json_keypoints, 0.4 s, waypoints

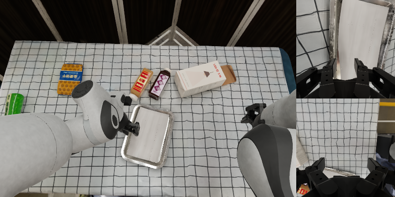R 334 -298 309, 0 -1 -100, -100 -1 0, 85. L 394 49 62, -17 -35 -92, -14 -92 38, 37. Camera 225 -17 872, 36 0 -93, 2 -100 1
{"right": {"points": [334.5, -296.3, 429.2, 386.8, -297.5, 309.1, 281.9, -298.4, 309.3]}, "left": {"points": [414.5, 91.5, 171.9, 390.3, 22.8, 72.4, 398.4, 75.3, 50.7]}}

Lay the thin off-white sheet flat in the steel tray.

{"right": {"points": [335.1, -296.4, 429.0, 387.4, -297.5, 308.9, 282.5, -298.5, 309.1]}, "left": {"points": [419.3, 124.1, 261.4, 391.1, 36.3, 169.8, 405.0, 127.9, 132.2]}}
